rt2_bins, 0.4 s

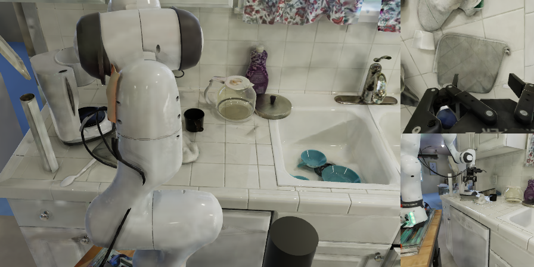R 429 389 333, -5 7 -100, -98 -20 4, 85. Camera -381 -305 1095, 69 37 -62, 48 -88 0

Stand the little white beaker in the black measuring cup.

0 167 121 103 106 120 114 29
